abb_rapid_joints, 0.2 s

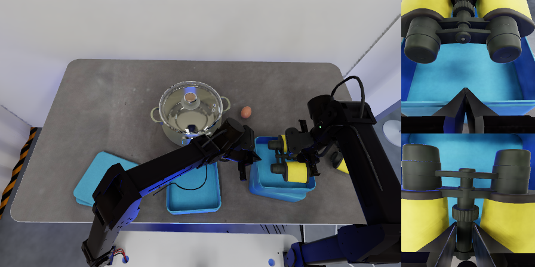R joints 1 96 94 -87 -3 -89, 299 -296 179, -2 6 -100, 100 -1 -2, 17. L joints -48 122 95 -14 33 26, 298 -186 136, -1 -84 -55, -100 1 1, 0. Camera 50 11 795, 46 0 -89, 3 -100 2
T_ROB_R: MoveAbsJ [0.8,96.0,93.6,-87.3,-3.1,-89.1], vmax, fine, tool0;
T_ROB_R: g_MoveTo 17.4;
T_ROB_L: MoveAbsJ [-48.4,121.6,95.4,-14.0,32.9,25.8], vmax, fine, tool0;
T_ROB_L: g_MoveTo 0.0;

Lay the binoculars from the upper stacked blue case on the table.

T_ROB_R: MoveAbsJ [0.8,96.2,95.6,-88.9,-3.3,-89.3], vmax, fine, tool0;
T_ROB_R: g_MoveTo 0.0;
T_ROB_L: MoveAbsJ [-48.4,121.5,96.3,-15.6,32.9,25.7], vmax, fine, tool0;
